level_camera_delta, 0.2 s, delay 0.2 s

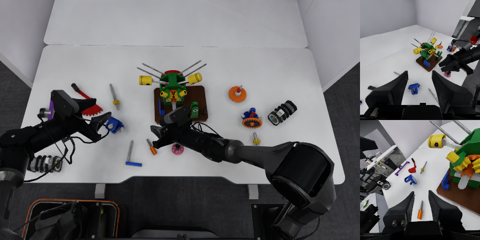R -62 731 285, -75 48 47, 65 40 64, 34. L -220 613 289, 58 48 65, 75 0 -67, 57. Camera 849, 1 92 39, 100 -2 0

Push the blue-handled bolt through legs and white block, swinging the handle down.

R466539456516463482499 L500500500500500500501
